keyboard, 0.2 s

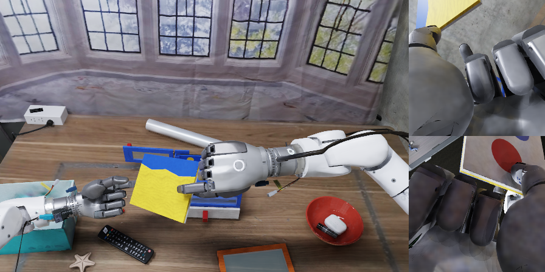R -20 544 414, -73 63 26, 68 70 21, 5, tips -40 -154 231, -40 -166 230, -17 -140 136, 2 -141 135, 18 -144 125. L -153 656 519, 76 -58 -30, 65 70 29, 30, tips -61 144 228, -59 183 227, -28 144 137, -6 148 132, 11 151 128. Camera 918, 2 69 72, 100 -3 0

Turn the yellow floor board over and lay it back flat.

R> d1 r9 w4 k6 e4 j5 x5 L> a4 f4 w2 i6 j5 z2
